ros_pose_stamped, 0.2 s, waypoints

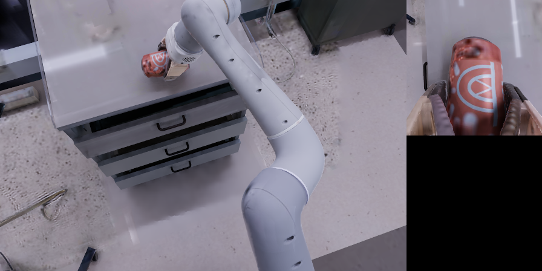R 750 -93 62, 29 38 -88, 96 -14 25, 66. Camera 244 3 829, 34 -14 -93, -38 -93 0
pose: {position: {x: 0.7504, y: -0.0933, z: 0.0616}, orientation: {x: -0.717, y: -0.653, z: -0.242, w: 0.044}}
gripper: {position: 0.0655}

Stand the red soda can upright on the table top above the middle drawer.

pose: {position: {x: 0.7588, y: -0.0874, z: 0.0821}, orientation: {x: -0.670, y: -0.695, z: -0.258, w: -0.022}}
gripper: {position: 0.0591}
